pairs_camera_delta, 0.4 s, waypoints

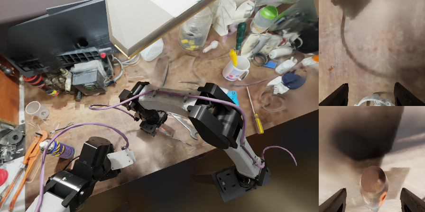R -6 95 689, 24 53 82, 51 -78 36, 57. L -166 184 593, 13 -1 99, 32 95 -4, 48. Camera 700, 0 -41 -91

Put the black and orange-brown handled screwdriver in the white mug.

R: position x=+2 y=+6 z=+12 rotation rx=+0.5 ry=-1.0 rz=+0.4 grip=+1 | L: position x=+0 y=+0 z=+0 grip=+1
